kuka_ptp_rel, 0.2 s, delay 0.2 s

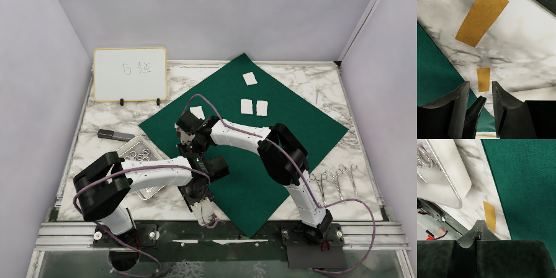R joints 53 128 96 -42 -30 34, 197 117 34, -25 50 -83, 31 -77 -55, 0. L joints -64 91 54 -53 -1 89, 147 95 33, 0 2 -100, -47 88 2, 33. Camera -172 45 946, 49 -1 -87, -1 -100 1

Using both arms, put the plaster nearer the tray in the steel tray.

R: PTP_REL {A1 0.00, A2 0.25, A3 -0.52, A4 0.76, A5 0.00, A6 0.00}
L: PTP_REL {A1 -0.10, A2 0.64, A3 -0.70, A4 1.34, A5 0.00, A6 -0.10}
L: GRIP(33.5)
